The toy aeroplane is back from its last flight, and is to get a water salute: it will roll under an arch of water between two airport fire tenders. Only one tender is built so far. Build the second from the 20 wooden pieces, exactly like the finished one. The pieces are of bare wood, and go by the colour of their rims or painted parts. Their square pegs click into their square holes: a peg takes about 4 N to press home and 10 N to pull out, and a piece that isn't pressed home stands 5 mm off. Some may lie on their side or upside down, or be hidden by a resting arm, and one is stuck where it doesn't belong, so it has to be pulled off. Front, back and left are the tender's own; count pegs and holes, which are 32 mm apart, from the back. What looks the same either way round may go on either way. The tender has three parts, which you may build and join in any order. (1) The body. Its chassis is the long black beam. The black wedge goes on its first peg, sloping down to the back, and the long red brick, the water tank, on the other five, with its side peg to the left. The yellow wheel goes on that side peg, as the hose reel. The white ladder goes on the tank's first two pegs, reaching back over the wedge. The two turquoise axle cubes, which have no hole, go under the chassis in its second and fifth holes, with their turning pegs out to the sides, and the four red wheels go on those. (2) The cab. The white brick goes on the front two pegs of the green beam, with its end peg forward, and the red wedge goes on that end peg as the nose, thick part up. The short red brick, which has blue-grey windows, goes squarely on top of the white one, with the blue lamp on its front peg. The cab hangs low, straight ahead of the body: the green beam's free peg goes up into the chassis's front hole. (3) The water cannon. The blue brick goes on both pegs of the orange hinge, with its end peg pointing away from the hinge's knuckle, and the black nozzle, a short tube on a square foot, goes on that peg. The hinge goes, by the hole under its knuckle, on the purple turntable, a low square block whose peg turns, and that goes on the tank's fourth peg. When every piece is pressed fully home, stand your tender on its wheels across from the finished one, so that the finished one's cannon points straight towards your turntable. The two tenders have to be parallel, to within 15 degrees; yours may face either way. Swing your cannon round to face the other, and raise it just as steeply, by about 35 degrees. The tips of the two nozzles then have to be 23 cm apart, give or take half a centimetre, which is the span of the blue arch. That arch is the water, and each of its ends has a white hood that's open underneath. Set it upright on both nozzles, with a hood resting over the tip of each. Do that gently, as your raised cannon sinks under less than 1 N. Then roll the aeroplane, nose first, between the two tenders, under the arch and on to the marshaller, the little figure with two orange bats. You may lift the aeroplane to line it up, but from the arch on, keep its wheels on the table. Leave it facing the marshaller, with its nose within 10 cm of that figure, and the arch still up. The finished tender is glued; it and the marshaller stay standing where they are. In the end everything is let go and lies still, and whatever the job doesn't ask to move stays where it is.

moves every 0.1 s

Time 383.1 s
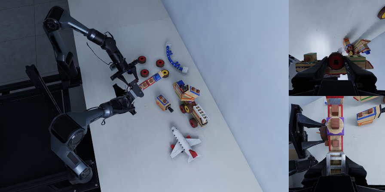C556 R481742415503575566556554437031 L488744438551571451581480555051

hold
hold
hold
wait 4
L499498502
L499497505499499501490
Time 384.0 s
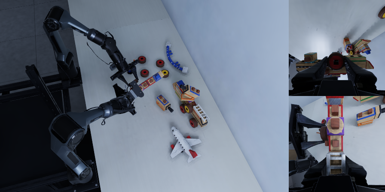C556 R481742415503575566556553437031 L488743438550571451582480554051

L498497504
L497497502500500500490
L498498502
L498498501
L498498501
L498498501
L499499500
L500500499
hold
L500500499
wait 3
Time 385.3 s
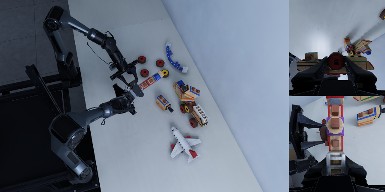C556 R481742415503575566557553437032 L487743437549571450582482555051

hold
hold
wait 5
L499498502
L498497504
L499497504
